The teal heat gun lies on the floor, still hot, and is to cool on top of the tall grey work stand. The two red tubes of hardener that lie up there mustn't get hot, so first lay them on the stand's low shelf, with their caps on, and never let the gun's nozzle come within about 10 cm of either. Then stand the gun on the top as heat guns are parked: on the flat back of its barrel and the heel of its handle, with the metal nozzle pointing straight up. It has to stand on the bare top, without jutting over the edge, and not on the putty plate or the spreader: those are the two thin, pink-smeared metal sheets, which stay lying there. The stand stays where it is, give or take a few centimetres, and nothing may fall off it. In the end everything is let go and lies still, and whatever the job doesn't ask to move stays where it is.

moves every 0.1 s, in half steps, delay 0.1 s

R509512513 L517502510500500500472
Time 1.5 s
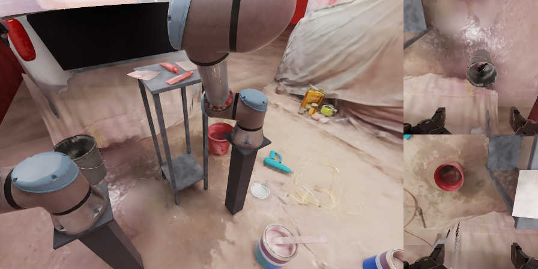C540 R510539505475587543413499451087 L333536398475586545415502448088

R519524526498498499500 L537504521502500501472
R538554551496496498500 L578508546504502502472
R554580573495494498500 L615512566
R572608588493494497500 L652514587507504503478
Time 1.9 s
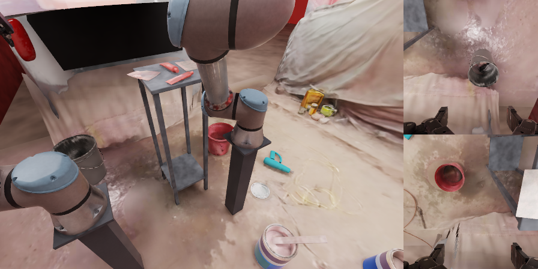C540 R512541508475587542413499451087 L337536401475586545414502448074

R586626596491492496500 L677518598507504503494
R594640593491492496500 L694518604511504505500
R596646588491492496500 L706520607513504506500
R597648577491492496500 L711520605513504506500
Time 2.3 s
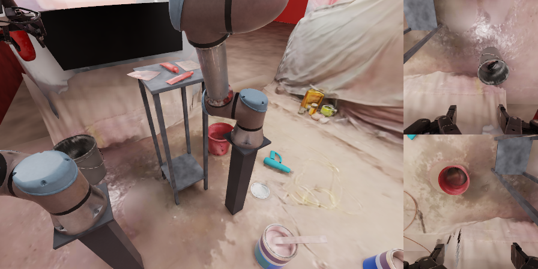C540 R521555519475589539415498448087 L356538412475584548414502449060

R595650567490490498500 L717520603515502507500
R593648556492490498500 L720522601514502508500
R590648548492490498500 L722522597515500511500
R586646537493492501500 L723522593517500512500
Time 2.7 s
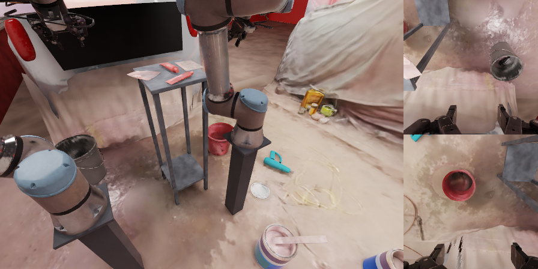C540 R532573527475591534417497445087 L382541425473581552413503450060

R583644529493492501500 L725522590518498513500
R579642521493492501500 L726524588518498513500
R575638514493492501500 L725526585518498513500
R570636506495492502500 L725530585520498514500
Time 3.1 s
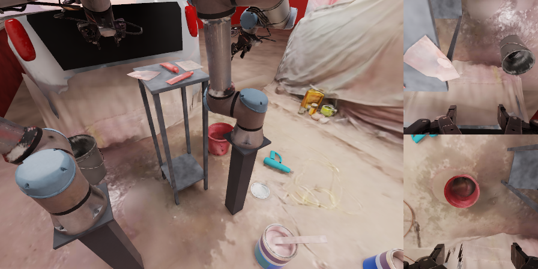C540 R543590531473591530419496442087 L408544437468575557413501450060

R568634500495492502500 L725532585520498514500
R562634493495492502500 L722538586520498514500
R560632490494492504500 L717544588520496514500
R556628484496492505500 L694550586518496513500
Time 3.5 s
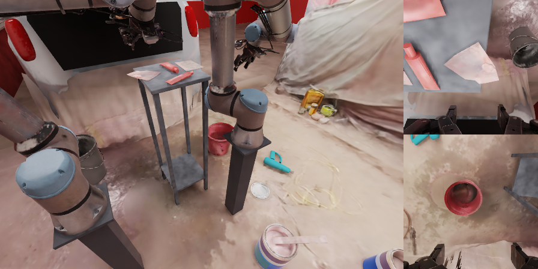C540 R551607532472592527421493440087 L435547447463569563414500449060

R551626479496492505500 L671556587517498510500
R543612478496492505500 L626560580514498508500
R537598477498494504500 L588564573511500505500
R529578480498496504500 L547558557507500503500
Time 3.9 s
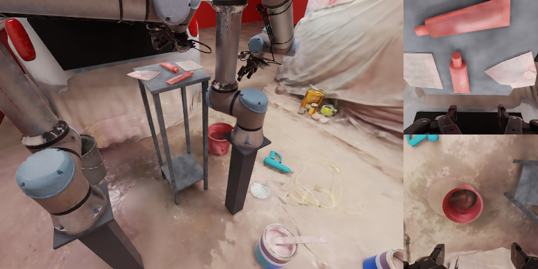C540 R557621530469592524423491437087 L455554457459562567415500448060

R522562481 L517550545
R515542487 L502534529
R508526493 L496524518
R504514495 L496514509
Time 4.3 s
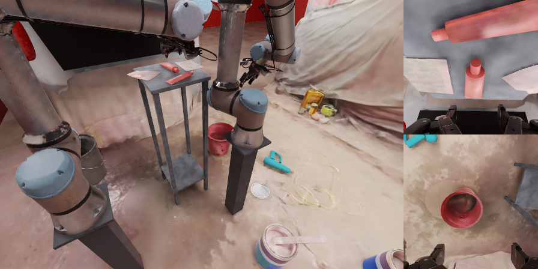C540 R560629527468592523424490436087 L459560463459560568415500448060

R503508499 L498506505
R503504499 L498504504
hold
hold
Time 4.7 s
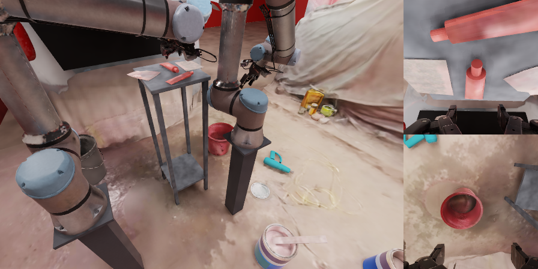C540 R560631527468592523424489436087 L459561464459560568415500448060

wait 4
L496514509
L490528517
L485556528
L480578535
L481584531
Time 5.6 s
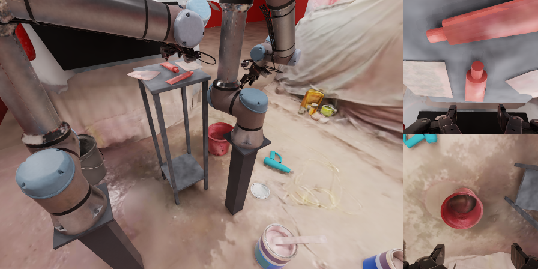C540 R560631527468592523424489436087 L458564466459560568415500448060

L484582526
L487566518
L492552512
L495532506500500500460
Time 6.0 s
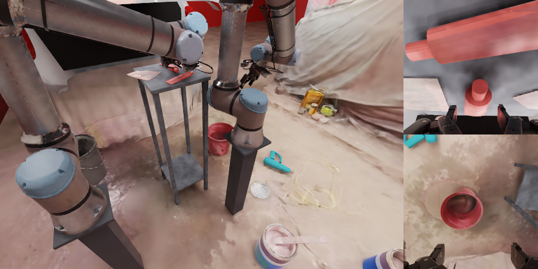C540 R560631527468592523424489436087 L456574469459560568415500448060

L498516504500500500460
L499506502500500500460
hold
L499500502500500500460
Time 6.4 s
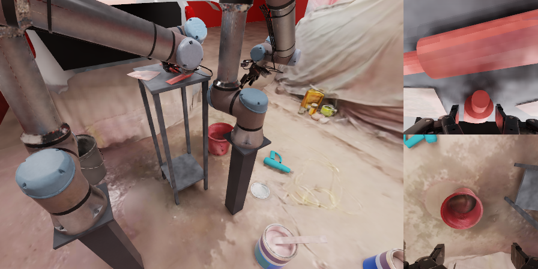C540 R560631527468592523424489436087 L456577470459560568415500448046

L500500500500500500462
L500500500500500500463
L500500500500500500463
L501480498
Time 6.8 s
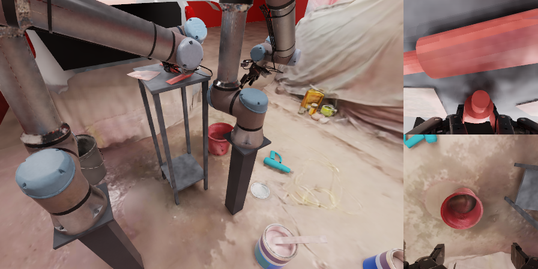C540 R560631527468592523424489436087 L456577470459560568415500448038

L501462498
L508436486
L515414476
L534410445502502501490
L551412418502504501490
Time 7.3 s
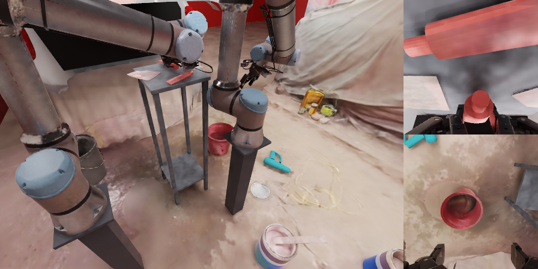C540 R560631527468592523424489436087 L456571469458560568415500448038

L569424382504506502490
L584436354505510504490
L595454335506512505490
L601470322506514505490
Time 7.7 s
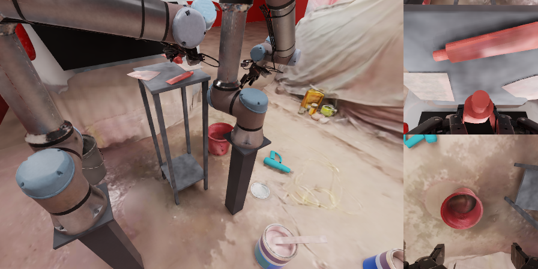C540 R560631527468592523424489436087 L464562456459559570414499450038

L601486317506514505490
L600498315506516505490
L597516316507516503490
L597530316507516503490
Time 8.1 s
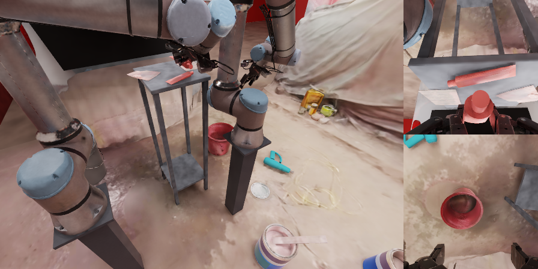C540 R560631527468592523424489436087 L476560435462556573411498455038

L590554328505516502490
L581574337503516503490
L565600363501516503490
L551618385501514503490
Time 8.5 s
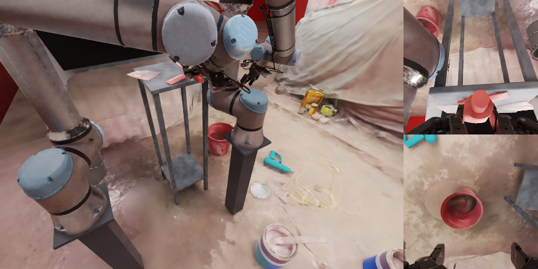C540 R560631527468592523424489436087 L487566414466554577408498461038

L531644417499514502490
L518664442497512501490
L503680470496512500490
L493688490495510502490
